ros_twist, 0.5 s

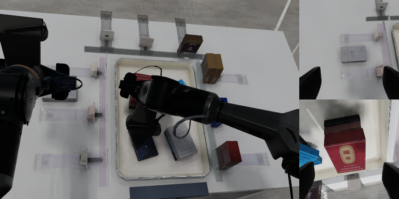R 333 50 96, 50 -5 -86, 25 96 9, 79. L 279 284 259, 63 -2 -77, -4 -100 0, 72. Camera -8 199 719, 45 -23 -87, -9 -97 21

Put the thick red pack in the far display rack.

right_twist: {linear: {x: -0.003, y: 0.001, z: -0.025}, angular: {x: -0.09, y: 0.02, z: 0.14}}
right_gripper: {position: 0.078}
left_twist: {linear: {x: 0.000, y: 0.000, z: 0.000}, angular: {x: 0.00, y: 0.00, z: 0.00}}
left_gripper: {position: 0.071}
